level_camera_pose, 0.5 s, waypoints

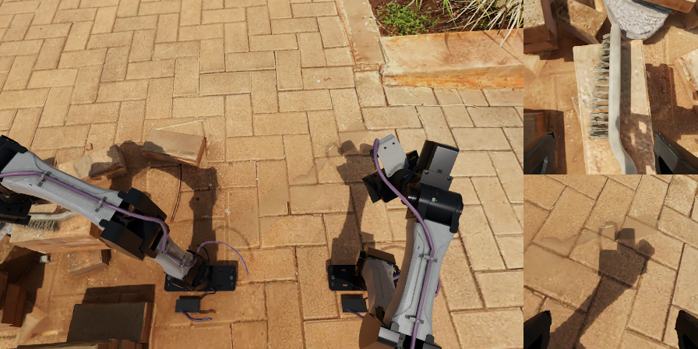R 275 687 378, -13 71 69, 89 -23 40, 82. L -550 652 277, -46 89 0, 2 1 100, 63. Camera 966, -2 88 47, 100 2 0
R569672344487571569589477540082 L362663319454589500502501600063

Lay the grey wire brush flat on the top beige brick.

done
